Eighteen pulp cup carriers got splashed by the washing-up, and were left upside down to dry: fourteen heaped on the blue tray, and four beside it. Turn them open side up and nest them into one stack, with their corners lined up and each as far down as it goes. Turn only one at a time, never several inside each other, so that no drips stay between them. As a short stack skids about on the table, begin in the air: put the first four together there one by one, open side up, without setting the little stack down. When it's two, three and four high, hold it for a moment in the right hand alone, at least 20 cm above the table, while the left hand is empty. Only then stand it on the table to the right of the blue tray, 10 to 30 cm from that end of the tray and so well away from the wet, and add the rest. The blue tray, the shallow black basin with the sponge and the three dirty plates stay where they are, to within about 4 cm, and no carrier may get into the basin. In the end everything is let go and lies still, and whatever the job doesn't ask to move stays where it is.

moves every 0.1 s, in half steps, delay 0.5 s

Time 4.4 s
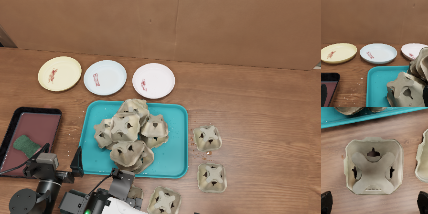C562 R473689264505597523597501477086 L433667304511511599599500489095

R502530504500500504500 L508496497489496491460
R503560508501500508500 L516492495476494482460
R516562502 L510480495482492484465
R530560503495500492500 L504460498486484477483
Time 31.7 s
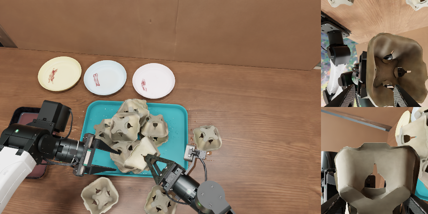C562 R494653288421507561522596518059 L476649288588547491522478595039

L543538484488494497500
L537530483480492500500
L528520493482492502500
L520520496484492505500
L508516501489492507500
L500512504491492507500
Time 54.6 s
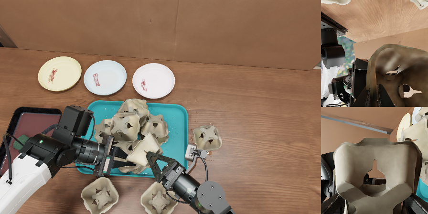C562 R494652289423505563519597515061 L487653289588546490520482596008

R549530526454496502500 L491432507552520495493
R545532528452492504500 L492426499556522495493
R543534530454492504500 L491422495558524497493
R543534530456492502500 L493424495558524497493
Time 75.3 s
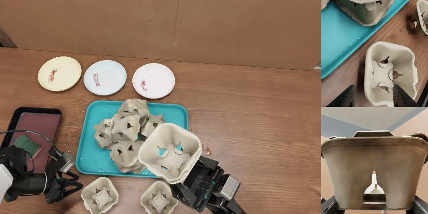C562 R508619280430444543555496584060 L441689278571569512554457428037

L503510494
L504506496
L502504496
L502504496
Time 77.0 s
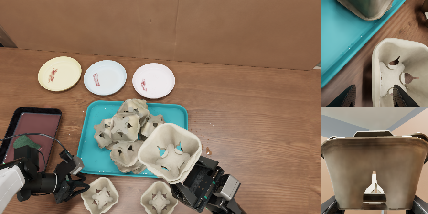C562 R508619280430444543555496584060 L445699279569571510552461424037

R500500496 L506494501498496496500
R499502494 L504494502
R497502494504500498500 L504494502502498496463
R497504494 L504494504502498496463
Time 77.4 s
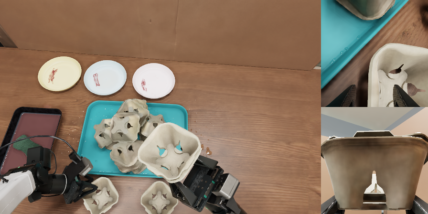C562 R508619280429444544555497584059 L449703279569572510554459427037

R497504494 L502494502502500496487
R497504494 L502496502502500498493
R495504494 L500496502504500500493
R495506494 L500498502502500500493
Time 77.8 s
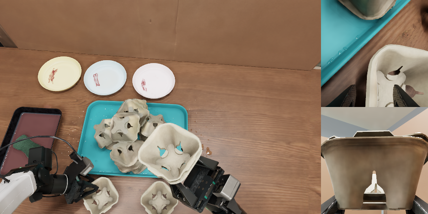C562 R508619280430444543555496584059 L449703279569572510555457428013

R496506496 L500468502
R498508498 L500440502
R498506498 L497442512
R498504498 L498434522510498501493
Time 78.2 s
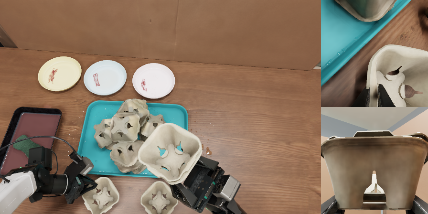C562 R508619280430444543555495583059 L449702279570571510555456429008

L505426508504496498493
L507412507504494498493
L513408509506494497493
L516408502502494498493
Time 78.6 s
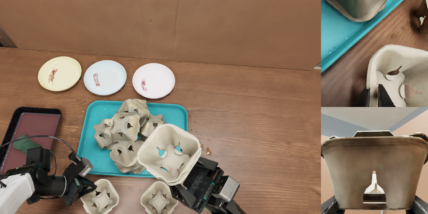C562 R508619280429444543555495583059 L450696278570570510554456429008

L520412498500492496493
L522412496500490496493
L525410492497490494493
L525410490497488494493
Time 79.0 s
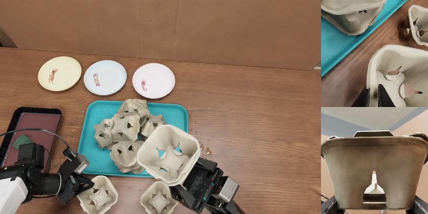C562 R508619279429444543555495584059 L451684277571570511555455430008

L527410489495488494493
L527412485495488494493
L527414485493486495493
L525414484492486497493
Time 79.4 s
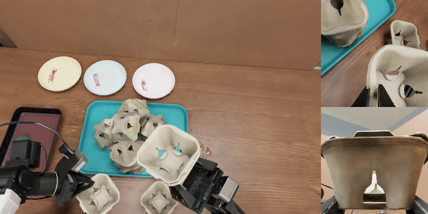C562 R508619279429444543555495584059 L455671274572568513556455431008

L523414484490484497493
L521418484490484499493
L519420484492482499493
L517422486490480501493
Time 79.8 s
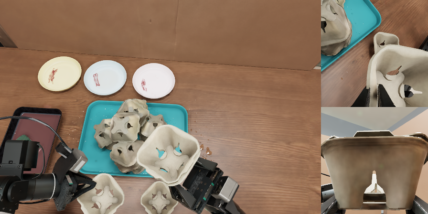C562 R508619279429444543555495584059 L460657271574565515556453431008

L515422491492478501493
L514418495494478501493
L512416499494476501493
L511418505494476501493
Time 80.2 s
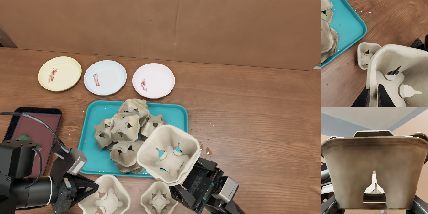C562 R508619279429444543555495584059 L466643267576562516555450433008

L503420510494476503493
L493420515494476503493
L492418517496478500493
L500418526498480500493
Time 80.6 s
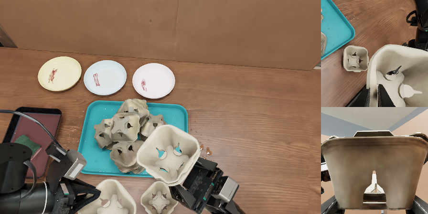C562 R508619279429444543555495584059 L470629262578561516555447435008

L507420531500484500493
L510428537500484500493
L505456530500486502493
L511468527502488502493
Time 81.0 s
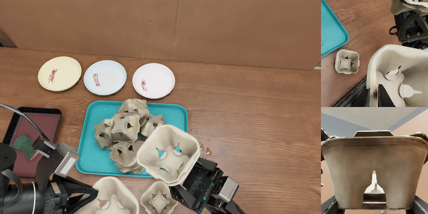C562 R508619279429444543555495584059 L471615261577560520558444441008

L514474525502490502493
L517474529502490502493
L515478531502490502493
L511482527502490502493
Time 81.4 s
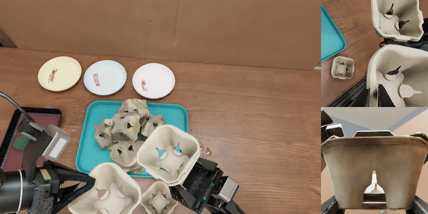C562 R508619279429444543555495584059 L473603265578559522560442445008

L506484524504490502493
L506484522504490504493
L504480520506492501493
L504482520504492502493
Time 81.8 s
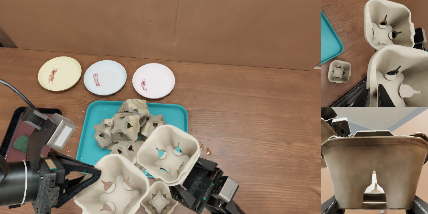C562 R508619279429444543555495584059 L477599267578559522560441446008

L504488520502492504493
L501492516502492504493
L497496514504492504493
L495496511504492504493
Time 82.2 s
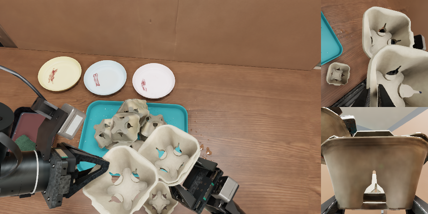C562 R508619279429444543555495584059 L480597270578559522561441447008

L495496511504492504493
L495496511504494502493
L493496511504494502493
L495496509504494502493
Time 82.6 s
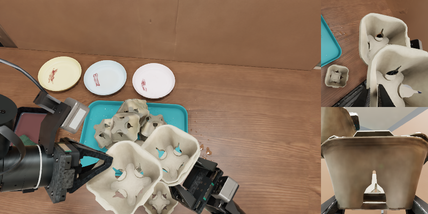C562 R508619279429444543555495584059 L481596271577559522561440448008

L497496508
L497500506
hold
hold
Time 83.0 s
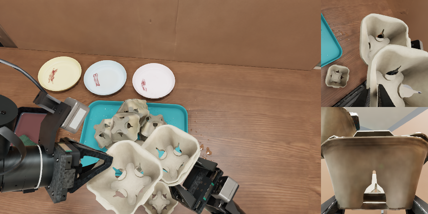C562 R508619279429444543555495584059 L481596271577560523562441448008

hold
hold
L524500520496502496493
L546500540491502493493
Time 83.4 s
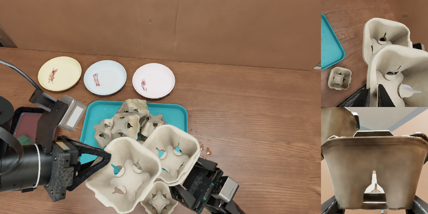C562 R508619279429444543555495584059 L480596272576560526563442449008

L552498543491504491493
L556500545487504489493
L561500547487504487493
L550492536491504485493
L540506522491502487493
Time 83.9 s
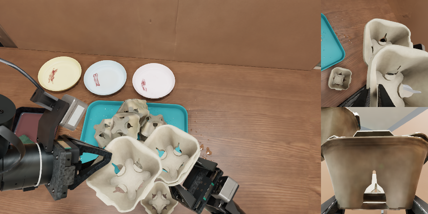C562 R508619279429444543555495584059 L483596275577559526563441449008

L533518513491502489493
L522534502489502493493
L513536491492504497493
L504522484496504496493
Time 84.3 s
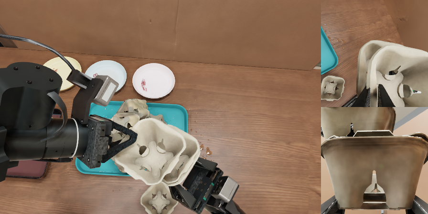C562 R508619279429444543555495584059 L493598284578558522560436453008

L502510480499504494493
L502502482501504494493
L502500484
L503498488
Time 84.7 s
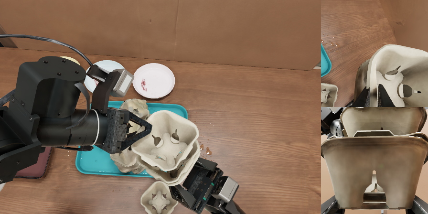C562 R508619279429444543555495584059 L498603288580557521559432456008

L501498490
L501498490
L501498490
L501498490500504498526
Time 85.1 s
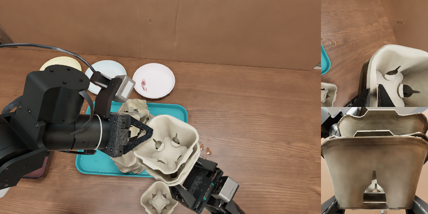C562 R508619279429444543555495584059 L498604287581555521558432456008

L501498492500504498526
L502498496500502500517
hold
hold
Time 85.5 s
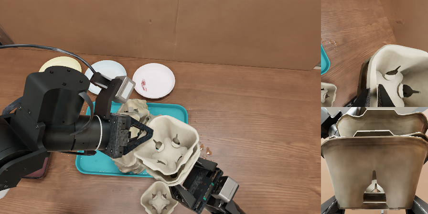C562 R508619279429444543555495584059 L498604287581555520558431456008

hold
hold
hold
L467476493500502502506
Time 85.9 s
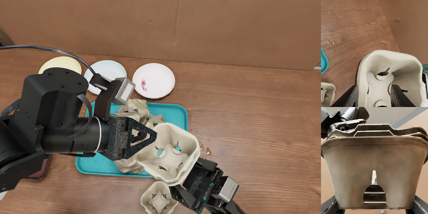C562 R508619279429444543555495584059 L498604286581555519557431455032

L432452484500502502506
L420460481508502499500
L426486481514506499500
L429518472510508503500
L447548475509510505500
L470568479509510507500
L480582484509510507500
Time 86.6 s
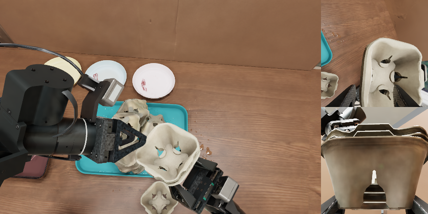C562 R508619279429444543555495584059 L489600283580557519559431458038

L487558495507506505500
L494560497507504505500
L500568500509504505500
L500588496505502508500
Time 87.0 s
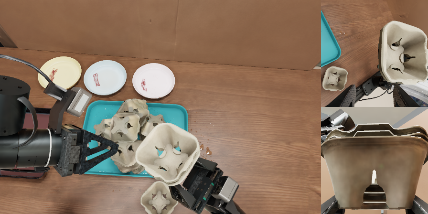C562 R508619279429444543555495584059 L479606278579558519559434454038

L500566498505500508500
L500568500505500510500
L502576502507500509500
L502592500505500512500
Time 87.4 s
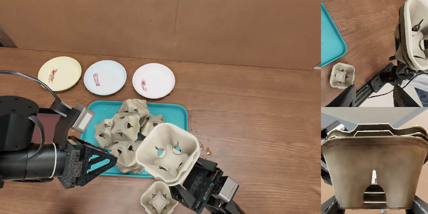C562 R508619279429444543555495584059 L478617277579559519559437450038

L500570502503498510500
L500570502503498510500
L502576502505498510500
L502592498503498512500
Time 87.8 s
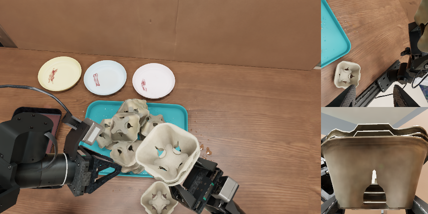C562 R508619279429444543555495584059 L479628275578560518559439447038

L498570502503496510500
L498570504503496510500
L500576504505496508500
L502594500503496510500
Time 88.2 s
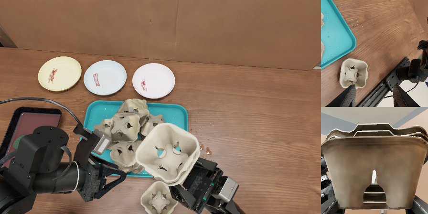C562 R508619279429444543555495584059 L480640274576562518560443444038

L498572500501496510500
L496572500501496510500
L500574502505496508500
L500594498503496512500
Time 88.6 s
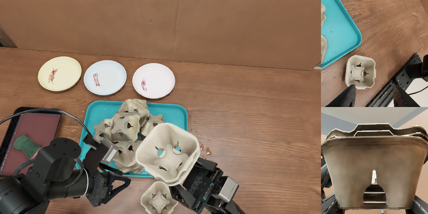C562 R508619279429444543555495584059 L482651273575564519561446441038

L496572500501494510500
L496572502501494510500
L500578504505496510500
L500592500503496512500
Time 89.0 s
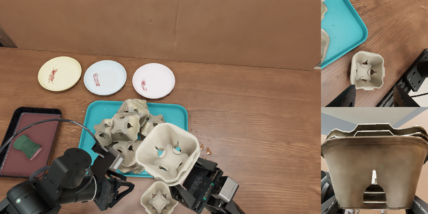C562 R508619279429444543555495584059 L483663272573565519561449439038

L496578500499494512500
L498566504499494512500
L505554508501494508500
L505552508501494508500
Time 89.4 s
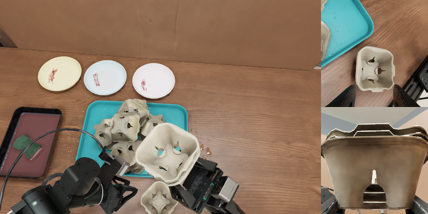C562 R508619279429444543555495584059 L484674272572566520561452437038

L501550506499494508500
L499542506499494508500
L497538506499494508500
L496534504499494506500
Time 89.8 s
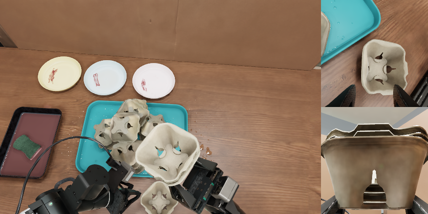C562 R508619279429444543555495584059 L486684271570568520562455436038

L496532504499494506500
L496532502499496506500
L496532504501496506500
L494526503501496506500
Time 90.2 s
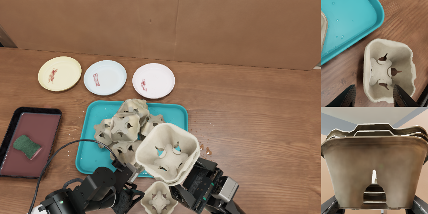C562 R508619279429444543555495584059 L488689272569569521563456436038

L492520503499494506500
L492516503499494506500
L490514503498494504500
L492512505500496504500
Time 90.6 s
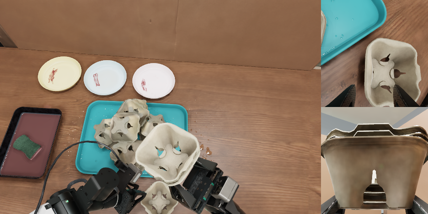C562 R508619279429444543555495584059 L489692272569569521563456436038

L492512505500496504500
L492510505
L492508503
L496504502
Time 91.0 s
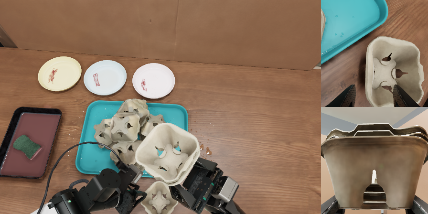C562 R508619279429444543555495584059 L489693272568570521564457436038

hold
R500500500502500500504
hold
hold
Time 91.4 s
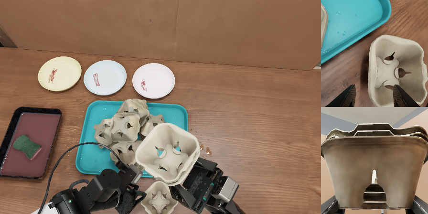C562 R508619279429444543555495584059 L488694272567571521565458437038

hold
hold
L521516508
L542530516500498500500
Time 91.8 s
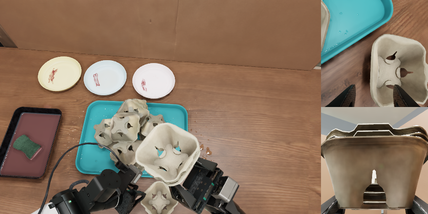C562 R508619279429444542555494584059 L488694272567571522565458437038

L537540513
L533532511
L529514511
L527506512
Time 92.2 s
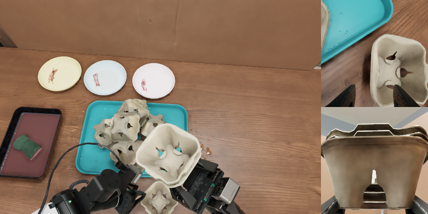C562 R508619279429443542555493584059 L490694273568570523565458437038

L523494510
L521486510
L519482510503500494500
L519480510503500494500
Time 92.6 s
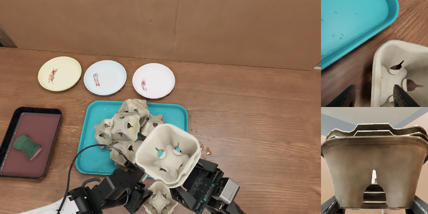C562 R508619279429443542554493584059 L494703274565573522567458438038

L517482508504500496462
L517484506504500496462
L513486505502500498487
L507486505502500500493
